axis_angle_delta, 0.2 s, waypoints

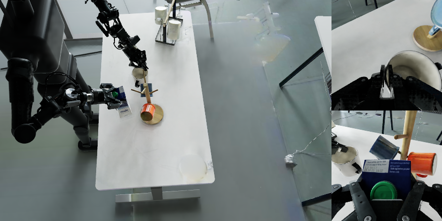R 363 -191 201, 80 32 -51, 37 -93 0, 71. L 474 36 111, 56 -43 -71, -60 -80 0, 10. Camera 562 -919 1443, 1 46 -89, 100 -3 0

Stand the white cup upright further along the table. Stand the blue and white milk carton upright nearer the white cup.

right position: -0.1 0.7 -0.1; rotation: 0.03 0.01 1.00 1.8; gripper: 3.1
left position: -0.5 0.5 0.2; rotation: -0.10 -0.03 -0.99 1.4; gripper: 0.0
